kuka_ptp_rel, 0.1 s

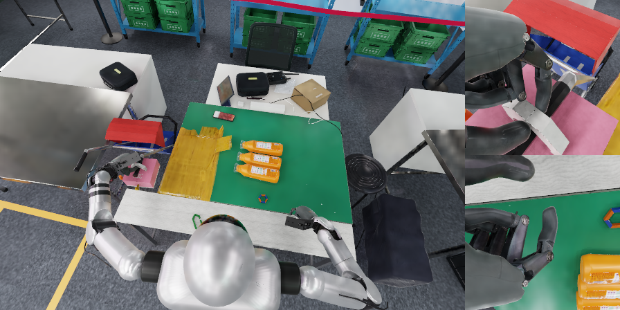R joints 4 -58 13 -111 9 20 1, 315 -328 173, 7 47 -88, 91 32 25, 29, tips 18 103 119, 8 131 139, -4 97 79, -24 102 82, -45 98 76. L joints -41 50 -7 -62 -9 -46 -4, 492 503 271, 26 -49 -83, -95 2 -31, 14, tips 6 -110 109, -3 -125 139, -11 -95 78, -31 -98 78, -52 -94 71. Camera -85 -23 1341, 54 2 -84, 8 -100 3

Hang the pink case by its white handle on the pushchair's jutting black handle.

R: GRIP(32.3)
L: PTP_REL {A1 -0.01, A2 -0.13, A3 -0.21, A4 0.33, A5 -0.28, A6 0.25, A7 -0.39}
L: GRIP(0.0)
